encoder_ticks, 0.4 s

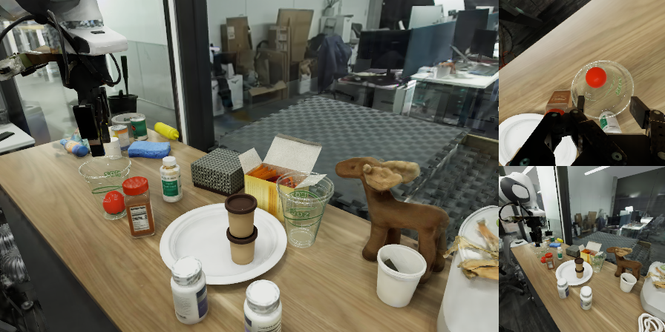R joints 20 18 7 -115 -4 132 63, 535 268 150, 0 0 -100, 57 82 0, 57. Camera 304 -337 392, 65 62 -44, 69 -72 -1
2270,2248,2132,738,2003,3544,2761,57

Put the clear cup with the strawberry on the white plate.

2271,2255,2131,733,2002,3556,2762,57
